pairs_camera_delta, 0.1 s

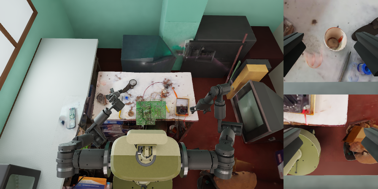R 440 144 1348, -1 49 87, 100 1 1, 78. L -235 -10 1483, -11 -12 99, 93 -36 6, 68. Camera 1375, 1 -49 -87

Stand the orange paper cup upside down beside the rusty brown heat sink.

L: position x=-22 y=-7 z=+21 rotation rx=+9.1 ry=-3.5 rz=-0.2 grip=+3
